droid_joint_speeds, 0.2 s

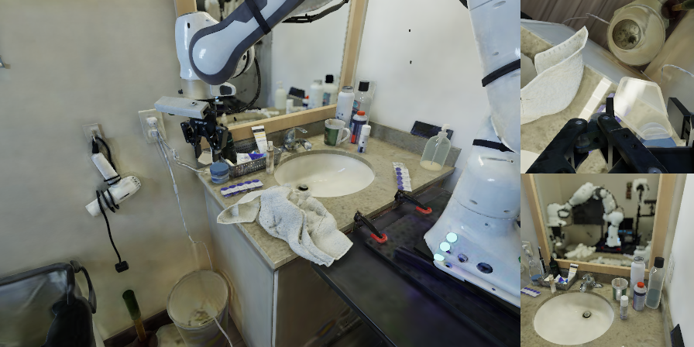R joints 23 28 15 -101 -8 128 99, 525 399 172, -2 2 -100, 85 52 0, 54. Camera -104 622 498, 72 -46 -51, -54 -84 0

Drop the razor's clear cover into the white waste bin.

[0.12, 0.30, -0.03, 0.35, -0.05, -0.07, 0.08, 0.84]
